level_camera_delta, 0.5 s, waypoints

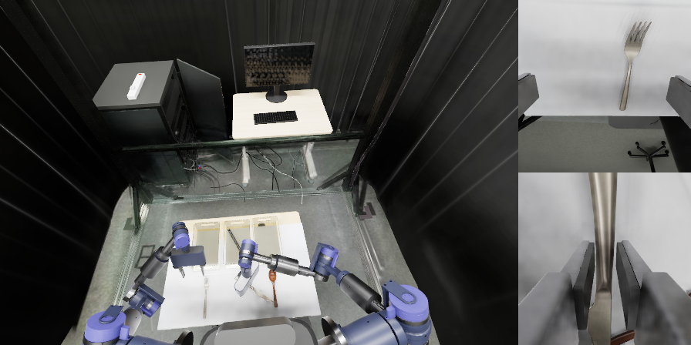R -84 1298 337, 0 100 -1, 54 1 84, 14. L -360 1228 371, 4 94 -34, 100 -1 8, 90. Camera 1354, -2 77 64, 100 3 0

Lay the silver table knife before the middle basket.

R478499472500397501486 L500500500500500500499
